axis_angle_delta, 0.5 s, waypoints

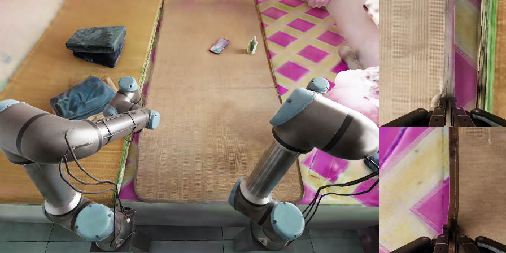R 493 -530 64, 1 -1 -100, 2 100 -1, 9. L 511 258 65, 1 0 -100, 2 100 0, 9. Camera -141 -6 1053, 54 1 -84, -1 -100 -1

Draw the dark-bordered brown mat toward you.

right position: -1.9 0.0 3.8; rotation: 0.30 0.95 -0.04 0.1; gripper: 0.0
left position: -1.8 0.0 4.0; rotation: -0.48 -0.85 -0.24 0.2; gripper: 0.0
